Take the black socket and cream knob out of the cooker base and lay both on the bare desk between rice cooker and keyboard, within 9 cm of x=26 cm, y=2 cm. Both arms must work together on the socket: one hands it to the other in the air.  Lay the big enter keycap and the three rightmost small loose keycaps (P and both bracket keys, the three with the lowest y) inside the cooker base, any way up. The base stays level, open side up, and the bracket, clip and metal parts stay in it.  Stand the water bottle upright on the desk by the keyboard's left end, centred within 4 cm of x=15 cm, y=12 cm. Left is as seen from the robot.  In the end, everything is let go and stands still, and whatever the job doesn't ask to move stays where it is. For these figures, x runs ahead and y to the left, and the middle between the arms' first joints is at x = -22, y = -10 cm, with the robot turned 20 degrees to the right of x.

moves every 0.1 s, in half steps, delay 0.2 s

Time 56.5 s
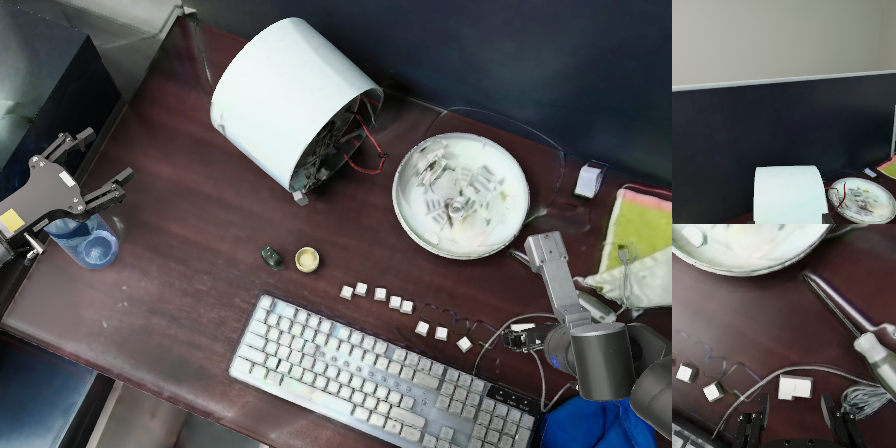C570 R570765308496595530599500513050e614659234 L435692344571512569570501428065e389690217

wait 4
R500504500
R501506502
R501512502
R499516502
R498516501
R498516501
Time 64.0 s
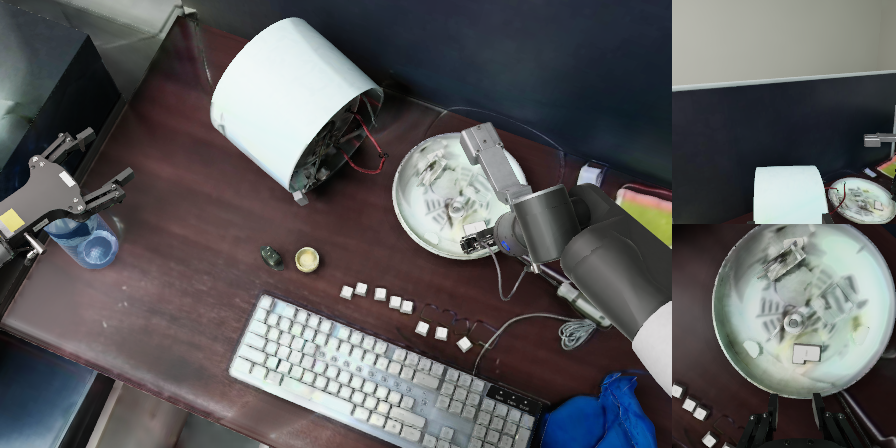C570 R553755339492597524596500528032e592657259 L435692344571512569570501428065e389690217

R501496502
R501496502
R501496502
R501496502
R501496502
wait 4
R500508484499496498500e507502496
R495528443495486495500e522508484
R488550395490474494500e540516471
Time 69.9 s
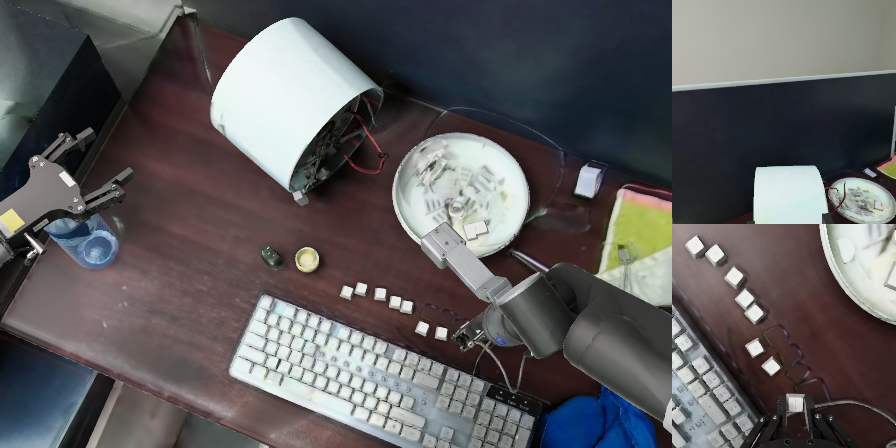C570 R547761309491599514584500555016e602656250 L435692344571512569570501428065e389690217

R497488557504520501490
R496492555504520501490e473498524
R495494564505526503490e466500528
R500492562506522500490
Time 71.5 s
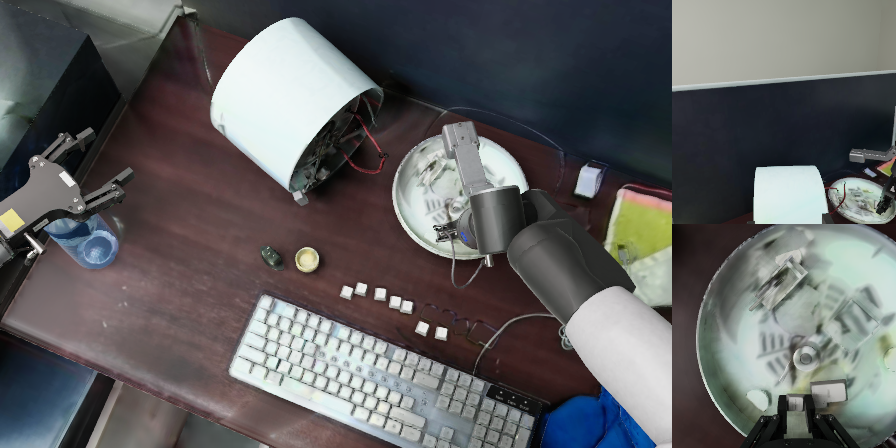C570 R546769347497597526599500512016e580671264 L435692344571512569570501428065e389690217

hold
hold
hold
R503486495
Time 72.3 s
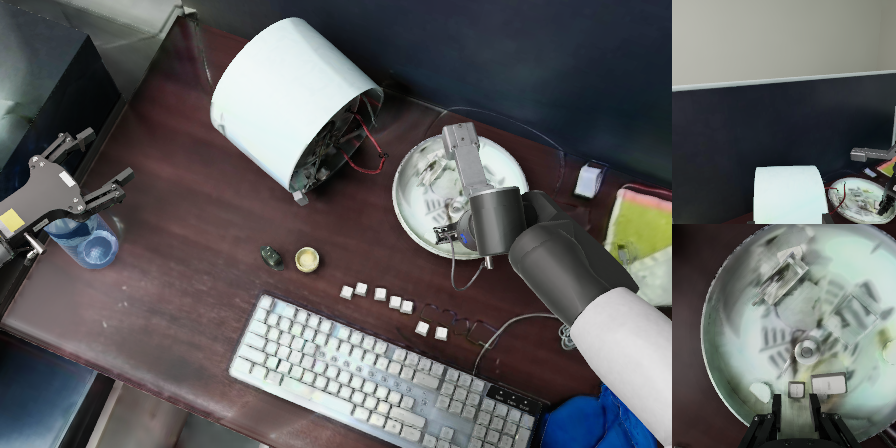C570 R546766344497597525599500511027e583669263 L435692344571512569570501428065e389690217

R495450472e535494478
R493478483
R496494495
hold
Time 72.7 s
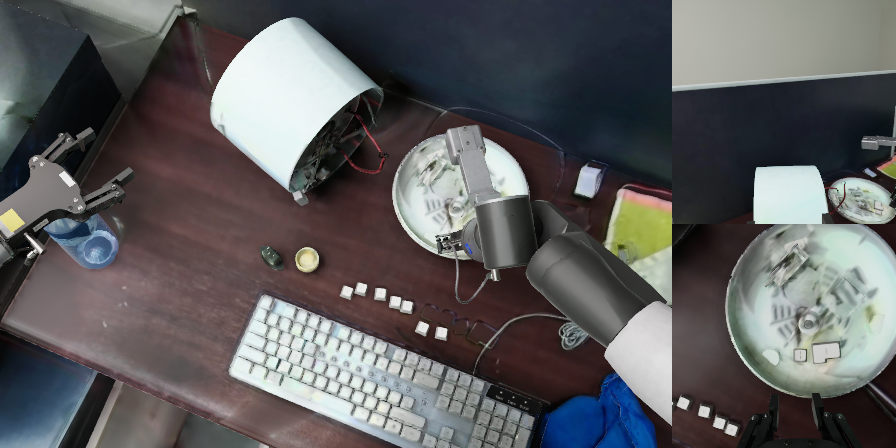C570 R545755338497597526599500511031e591665259 L435692344571512569570501428065e389690217

hold
R499498502502498499500e498498501
R493498506504492499500e498496501
R488500509506486498500e499494502
R482500509510478499500e499490502
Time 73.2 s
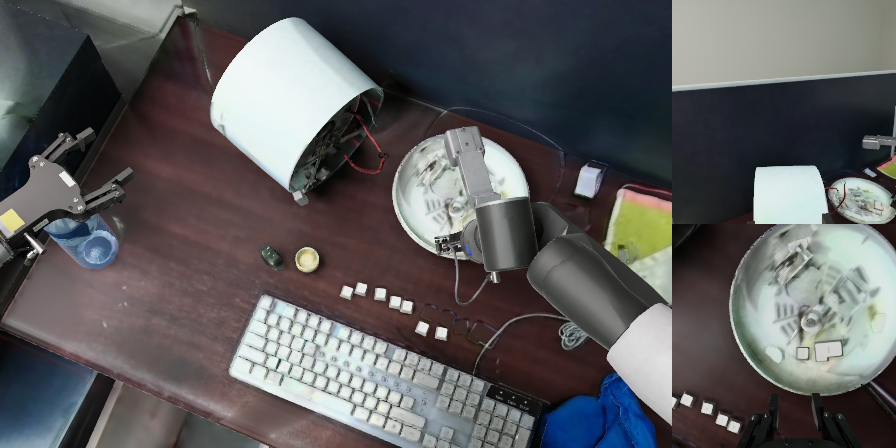C570 R544754338496596527599500513031e591664259 L435692344571512569570501428065e389690217

R475502507512472499500e499486502
R472502504512466497500e497484503
R470506498509460495500e497482503
R465508487507454496500e495480504
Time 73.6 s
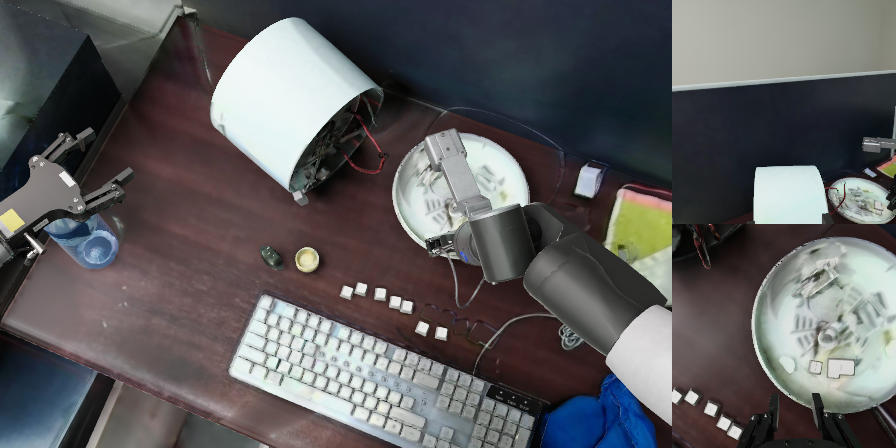C570 R540755340492594533596498529031e591662259 L435692344571512569570501428065e389690217

R467514472505450495500e497478503
R474518457500448492500e497478503
R481522445495446489500e495478504
R491524438491446488500e494478502
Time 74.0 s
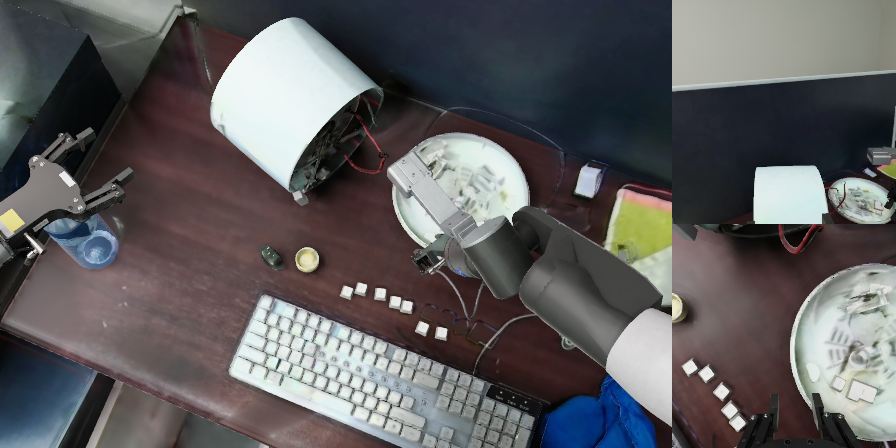C570 R533757336483593533580494559031e591659259 L435692344571512569570501428065e389690217

R504528431488450487500e496480501
R515528427486454485500e496480501
R524524427483458484500e496482501
R530518434485464483500e496484501
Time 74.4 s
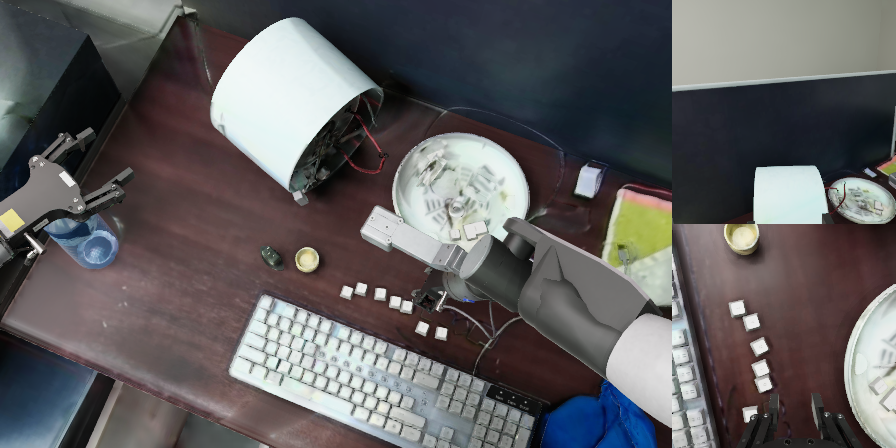C570 R532762323481596519552493585031e590655260 L435692344571512569570501428065e389690217

R529514446488472487500e498486501
R524510458489480491500e496490501
R516506477494488493500e496494501
R506502492497494497500e496498501
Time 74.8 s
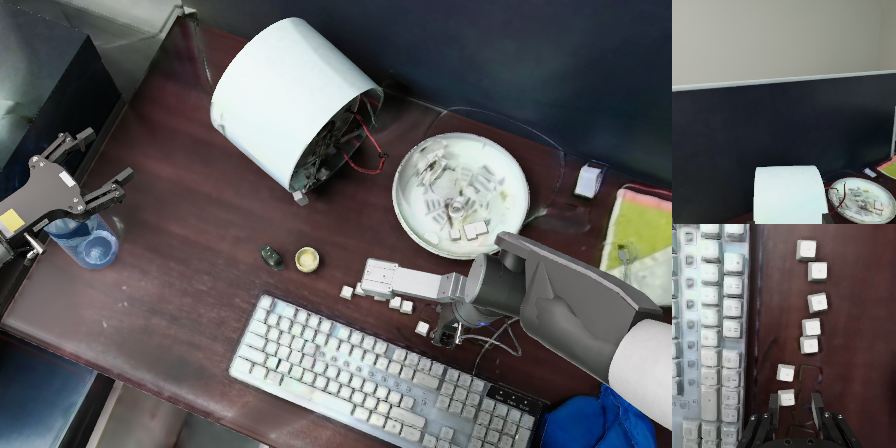C570 R538766310488599505530499595031e590652260 L435692344571512569570501428065e389690217

hold
hold
hold
hold
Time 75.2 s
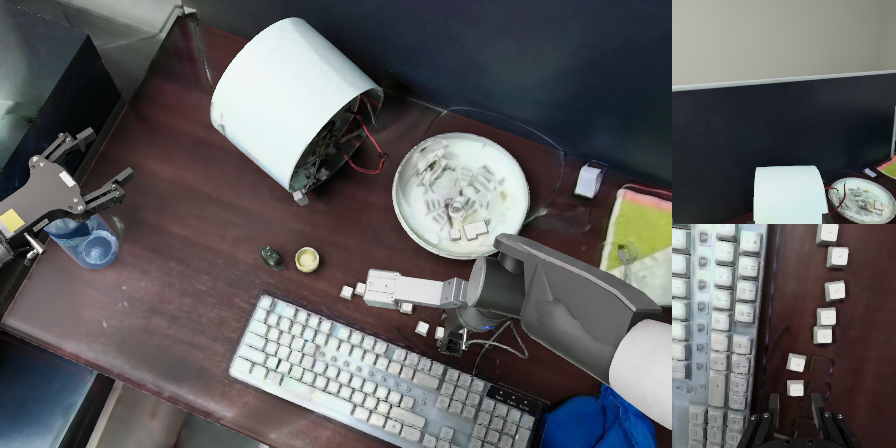C570 R539767308490599502527500596031e589652260 L435692344571512569570501428065e389690217

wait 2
R500508500
R500516500500496500500
R500528500
R499532498500496500500
R501526498e504530499
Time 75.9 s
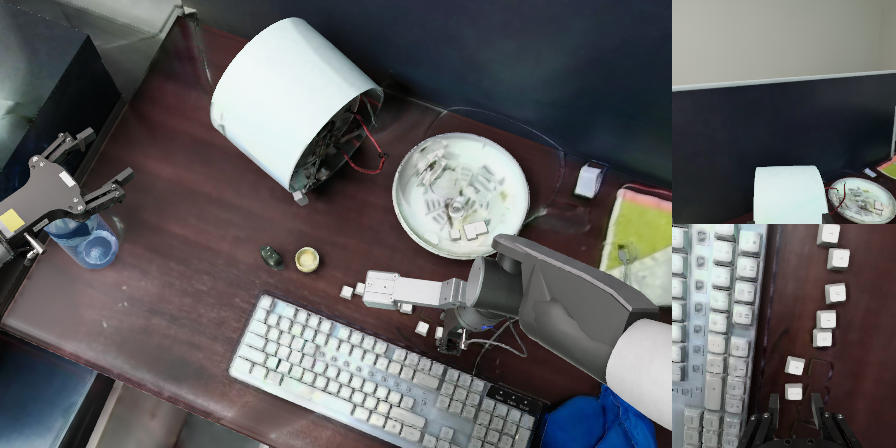C570 R539768309490599503525500597031e589653260 L435692344571512569570501428065e389690217

R501516498e509526495
R499508498498502501490
R499504498498500501490
R501502498500500500472
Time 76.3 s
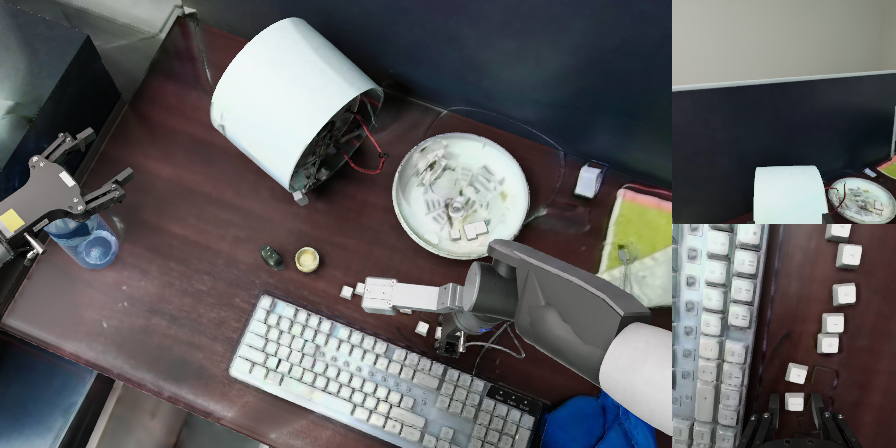C570 R539772309490599503523500597030e589657260 L435692344571512569570501428065e389690217

R499502498500500500478
R501502498500500500486
R501500498500500500486
R502500499500500500486
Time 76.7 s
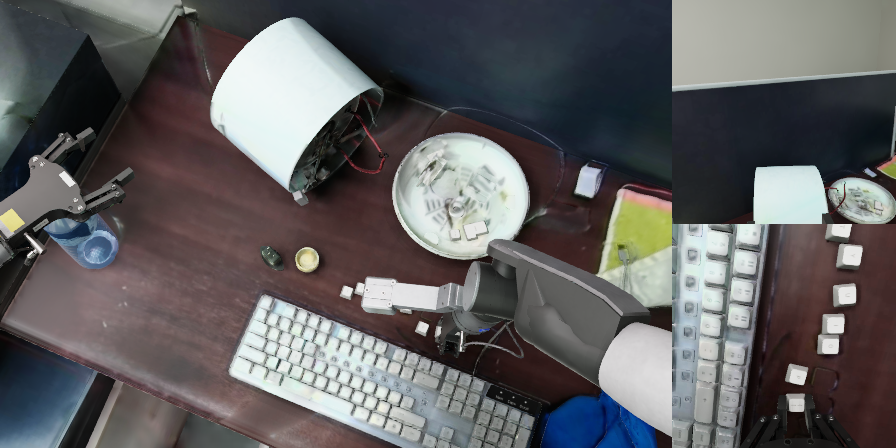C570 R539773309490599503523500597016e589657260 L435692344571512569570501428065e389690217

R502490501
R504480505
R503460512
R504446515e508476492
R505450517e509480494
R504464514
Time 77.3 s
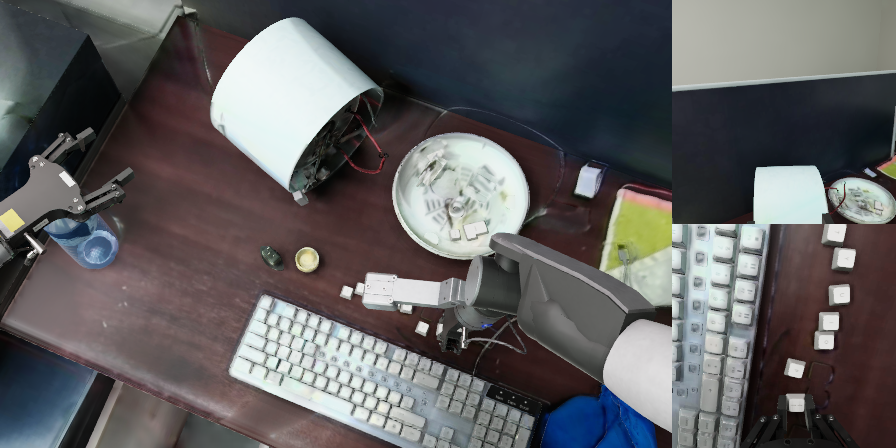C570 R539768309490599502522500597016e589655260 L435692344571512569570501428065e389690217

R502482506
R502492501
hold
hold
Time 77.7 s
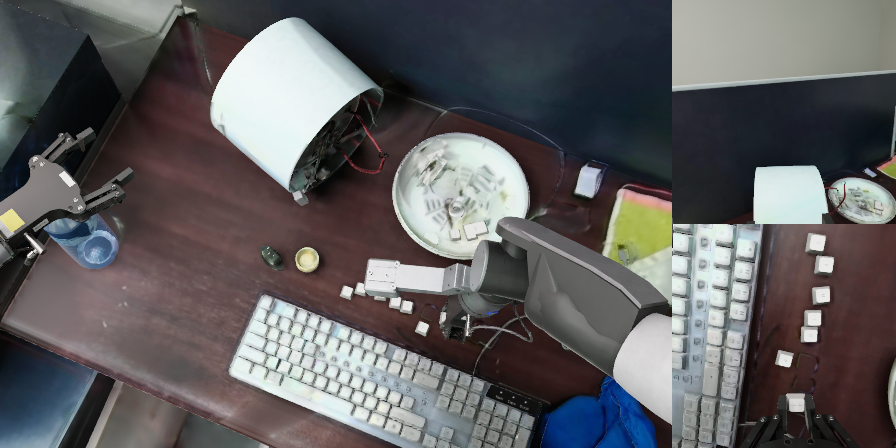C570 R539762312490599502522500597016e590652259 L435692344571512569570501428065e389690217

hold
hold
hold
hold
hold
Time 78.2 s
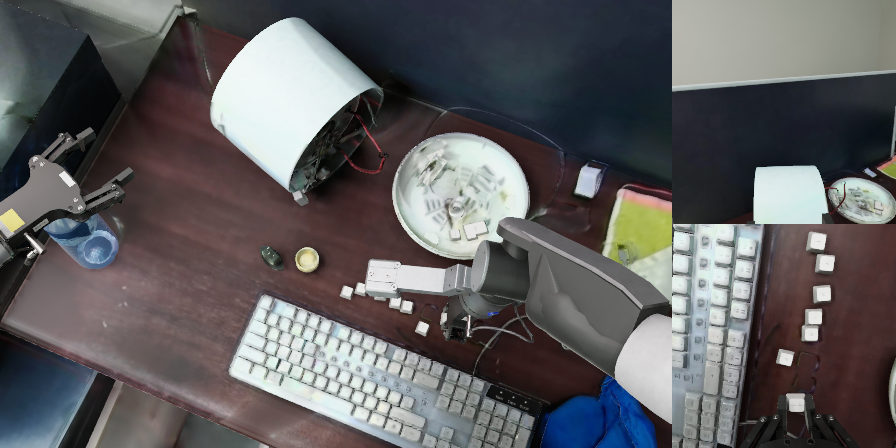C570 R540762311490599502523500597016e591652259 L435692344571512569570501428065e389690217

R499498511501506502490
R498498521503510503490
R497496542506520509490
R496494555508528512490
R499490565508532514490
R496490568509532516490
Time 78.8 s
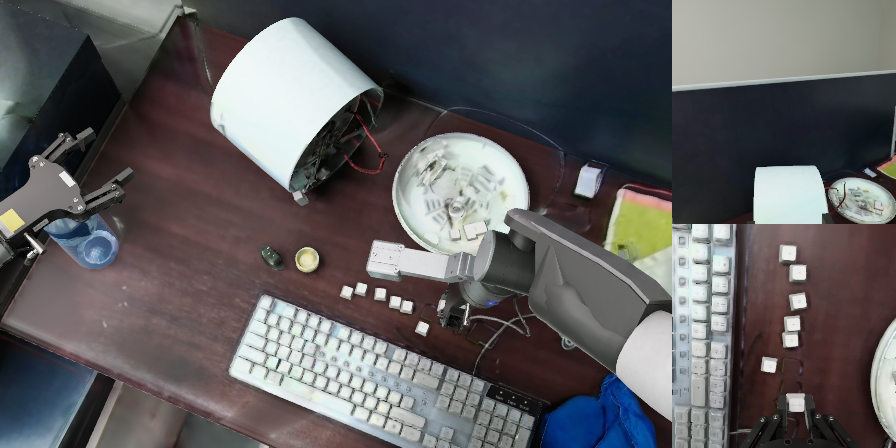C570 R539761318486599507533498595016e591654259 L435692344571512569570501428065e389690217

R496492569511532516490
R496494568511534516490
R495500566509534516490
R496504568509532516490
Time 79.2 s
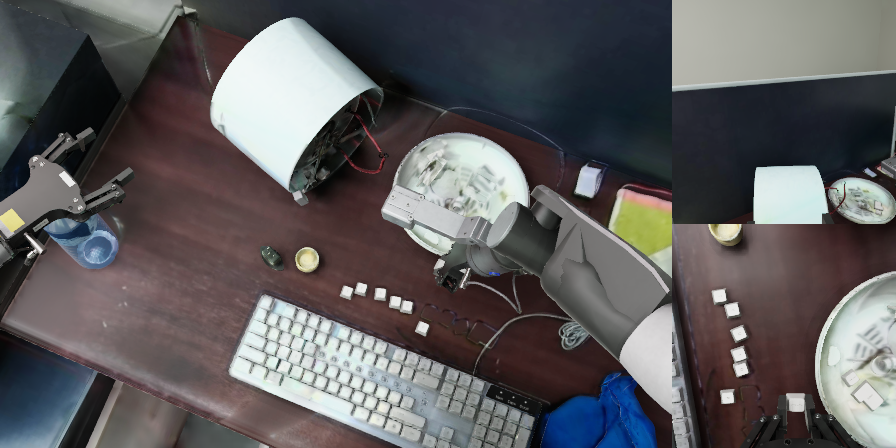C570 R538758332479596518554496584016e592659259 L435692344571512569570501428065e389690217

R494512568508532514490
R489516567509532516490
R489528559506526513490
R491538552505520509490
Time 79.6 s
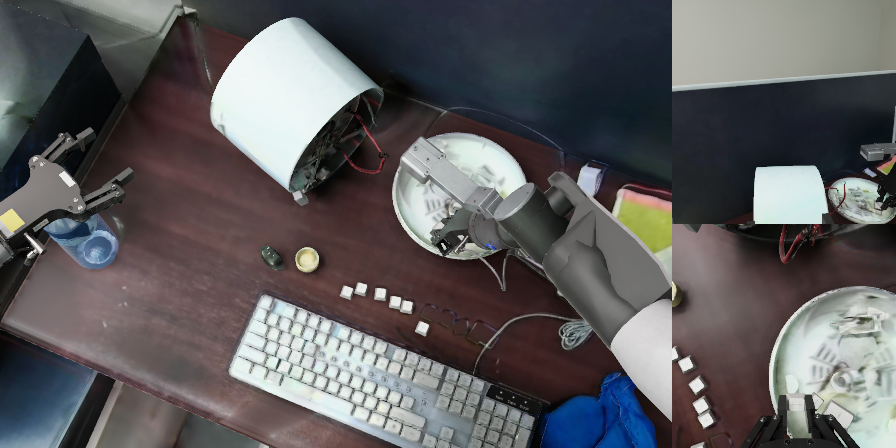C570 R538758346474592531573497569016e589667260 L435692344571512569570501428065e389690217

R489546536502510506490
R492550523
R497540511
R497526503
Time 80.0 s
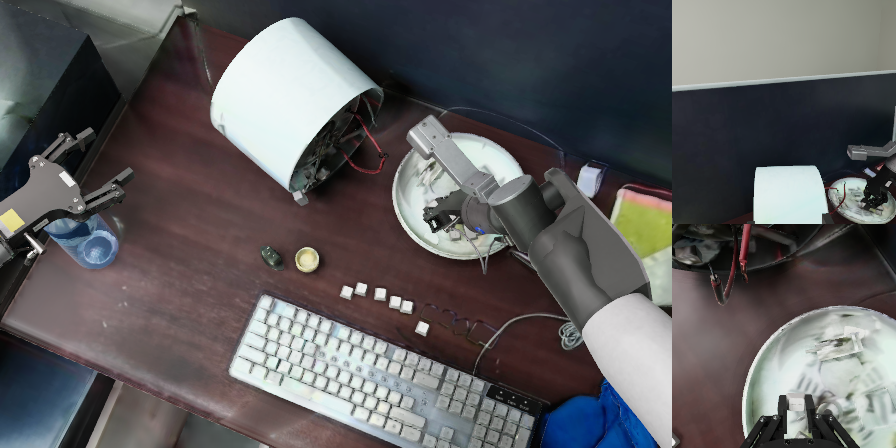C570 R537764356473589536580500560016e583674262 L435692344571512569570501428065e389690217

R496514499500500500514
R498508499500500500511
R498504499500498500509
R498502499
